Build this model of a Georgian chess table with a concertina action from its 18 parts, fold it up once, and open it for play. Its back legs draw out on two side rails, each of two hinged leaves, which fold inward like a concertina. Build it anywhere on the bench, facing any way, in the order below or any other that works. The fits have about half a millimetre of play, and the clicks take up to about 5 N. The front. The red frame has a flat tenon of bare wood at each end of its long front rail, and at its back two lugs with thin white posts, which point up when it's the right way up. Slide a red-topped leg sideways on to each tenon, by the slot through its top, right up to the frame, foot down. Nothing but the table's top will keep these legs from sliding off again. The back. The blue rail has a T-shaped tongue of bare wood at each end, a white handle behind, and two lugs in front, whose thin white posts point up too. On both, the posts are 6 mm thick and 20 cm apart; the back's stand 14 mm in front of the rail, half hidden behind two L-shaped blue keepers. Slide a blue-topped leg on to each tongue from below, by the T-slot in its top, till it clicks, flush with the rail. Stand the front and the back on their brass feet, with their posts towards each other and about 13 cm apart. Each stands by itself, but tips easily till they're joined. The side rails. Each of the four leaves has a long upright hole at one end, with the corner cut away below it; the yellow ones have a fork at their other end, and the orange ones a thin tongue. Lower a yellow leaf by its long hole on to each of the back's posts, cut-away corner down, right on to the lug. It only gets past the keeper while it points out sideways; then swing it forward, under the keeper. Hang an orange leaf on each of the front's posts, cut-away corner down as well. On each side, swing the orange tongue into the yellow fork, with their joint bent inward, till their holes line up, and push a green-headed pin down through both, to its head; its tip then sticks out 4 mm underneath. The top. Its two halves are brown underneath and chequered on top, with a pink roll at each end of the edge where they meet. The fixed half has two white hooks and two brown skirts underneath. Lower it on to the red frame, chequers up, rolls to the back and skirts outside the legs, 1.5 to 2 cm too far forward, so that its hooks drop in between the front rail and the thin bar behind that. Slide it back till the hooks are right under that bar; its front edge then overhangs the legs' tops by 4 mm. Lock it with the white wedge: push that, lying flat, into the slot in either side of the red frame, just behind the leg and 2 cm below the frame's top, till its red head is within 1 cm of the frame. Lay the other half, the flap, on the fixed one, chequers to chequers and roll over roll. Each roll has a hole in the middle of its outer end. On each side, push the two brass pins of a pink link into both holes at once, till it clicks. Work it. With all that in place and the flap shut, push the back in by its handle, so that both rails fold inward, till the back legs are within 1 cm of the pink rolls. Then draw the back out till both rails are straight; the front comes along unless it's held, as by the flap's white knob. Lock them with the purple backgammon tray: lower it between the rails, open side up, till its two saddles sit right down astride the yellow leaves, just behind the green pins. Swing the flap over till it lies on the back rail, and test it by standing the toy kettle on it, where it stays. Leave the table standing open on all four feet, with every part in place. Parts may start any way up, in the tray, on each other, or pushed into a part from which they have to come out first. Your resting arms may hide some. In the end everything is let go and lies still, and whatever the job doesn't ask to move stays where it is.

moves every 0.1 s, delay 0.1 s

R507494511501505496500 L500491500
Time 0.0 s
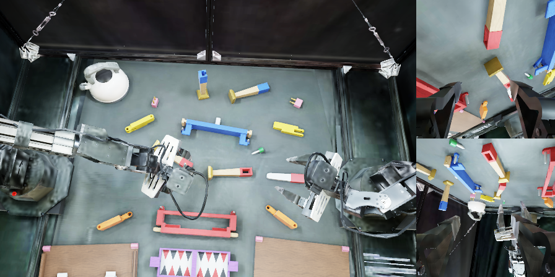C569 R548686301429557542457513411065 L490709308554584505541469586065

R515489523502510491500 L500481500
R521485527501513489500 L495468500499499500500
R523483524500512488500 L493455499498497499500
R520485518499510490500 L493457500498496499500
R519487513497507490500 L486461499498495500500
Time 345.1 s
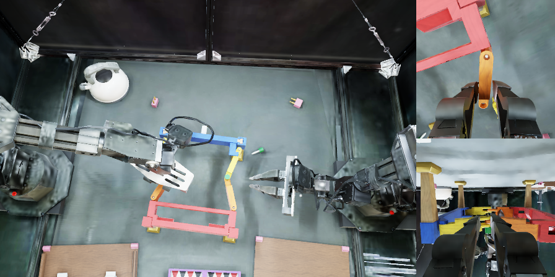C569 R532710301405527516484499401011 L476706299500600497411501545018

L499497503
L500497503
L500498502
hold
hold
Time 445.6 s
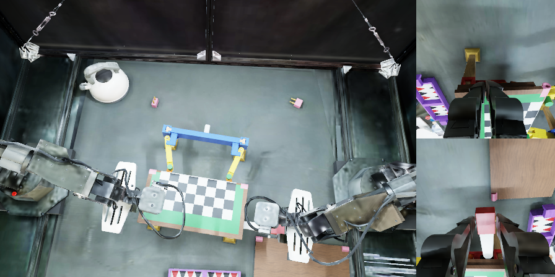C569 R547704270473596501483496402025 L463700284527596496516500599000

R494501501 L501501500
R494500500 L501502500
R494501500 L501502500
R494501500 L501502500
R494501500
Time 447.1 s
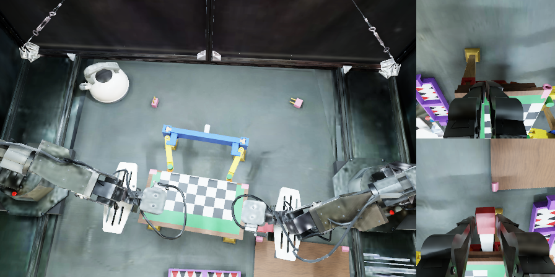C569 R541704271473596501483496402025 L463700284526596496516500599000

hold
hold
R494501501
R487501502
R482500503
R481500502
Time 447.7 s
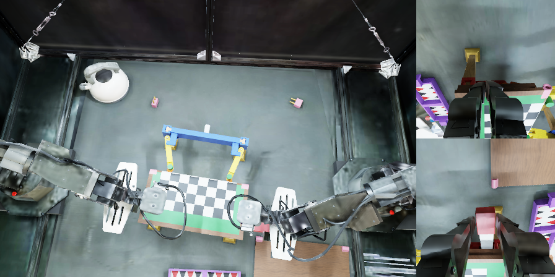C569 R539704271474597500484496401025 L463700284526596496516500599000

R485499503
R482498506
R479498508 L502500500
R476498509500501503490 L503500500
R478498510500502504490 L504500500
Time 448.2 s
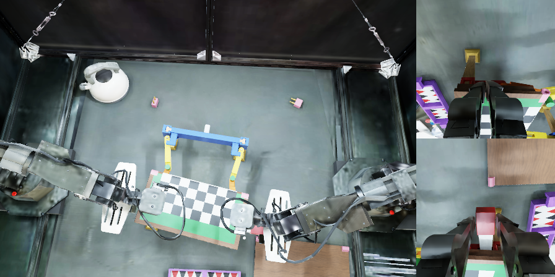C569 R537705270477597499486496401025 L462700284524597496516500599000

R476497511500503505490 L505500500
R474496512500503505490 L505500501
R472497512500503505490 L506500500
R470497513501503506490 L507499501
R469496514501503506490 L507499501
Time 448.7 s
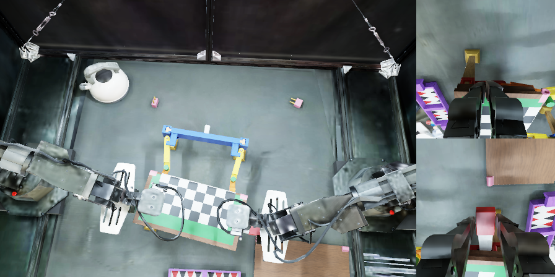C569 R536705270479598499486496401025 L461700284523597496517500599000

R470497514501503506490 L508500501
R471497514501503507490 L508500501499499497500
R471496514501503508490 L508500501
R471496514500503507490 L509499501499499497500
R472496514500503507490 L509498502499499497500
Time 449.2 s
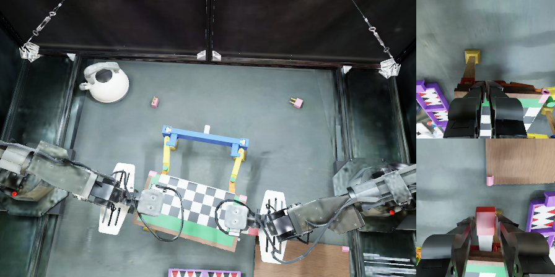C569 R535705269480598499487496401025 L460700283523597496517500599000

R472496514500504508490 L509498502500499497500
R472496514501504508490 L509499502500498497500
R473496514501504508490 L510499502500498497500
R473496514501503508490 L510499502499498496500
R473496514501503508490 L510499502499498496500
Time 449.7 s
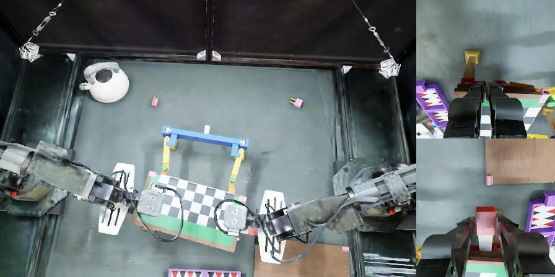C569 R535705269480598498487496401025 L460700283523597496517500598000

R473496514501503508490 L510499502499499496500
R473496514501503508490 L510499502499498496500
R473496514501503508490 L510499502500499496500
R473495514501503508490 L510499503500498497500
R473495514501503508490 L510499502500498496500
R473496514501503508490 L510499502499498496500
R473496514501503508490 L510499502499498496500
R500500500500500500490 L510499502499498496500
L510499503499498496500
R499499501 L510499502499498496500
R497499501 L509499503500498497500
R496500502 L509499503500498497500
